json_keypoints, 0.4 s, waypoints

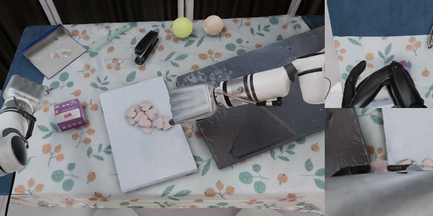R 377 10 73, 1 -1 -100, -18 98 -1, 29, tips -13 96 121, -24 122 139, -27 82 85, -45 82 84, -55 84 62. L 371 417 105, -13 11 -99, 99 -2 -13, 51, tips 31 87 124, 48 130 135, 39 81 78, 58 80 75, 65 81 53. Camera 21 16 740, 50 8 -86, 4 -100 -7
{"right": {"points": [375.8, 10.9, 192.7, 381.6, -14.0, 72.9, 372.9, 34.5, 72.5], "thumb": [-12.5, 96.1, 120.5], "index": [-24.4, 122.4, 139.1], "middle": [-26.6, 81.6, 85.1], "ring": [-45.2, 82.2, 84.1], "little": [-55.0, 83.7, 61.5]}, "left": {"points": [386.3, 403.6, 223.1, 405.9, 416.3, 100.1, 335.2, 417.7, 109.7], "thumb": [31.2, 87.2, 123.9], "index": [48.2, 129.9, 134.7], "middle": [38.9, 81.2, 77.9], "ring": [58.3, 79.9, 75.3], "little": [64.7, 80.9, 52.5]}}

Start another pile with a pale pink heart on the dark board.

{"right": {"points": [413.8, -98.7, 192.3, 415.4, -118.1, 72.7, 417.1, -85.7, 71.9], "thumb": [-12.7, 95.6, 121.2], "index": [-24.4, 123.2, 139.3], "middle": [-26.6, 81.6, 85.0], "little": [-55.0, 83.6, 61.6]}, "left": {"points": [386.2, 403.8, 223.1, 407.9, 416.4, 99.9, 333.1, 418.1, 110.0], "thumb": [30.9, 87.9, 123.1], "index": [48.2, 129.0, 134.6]}}
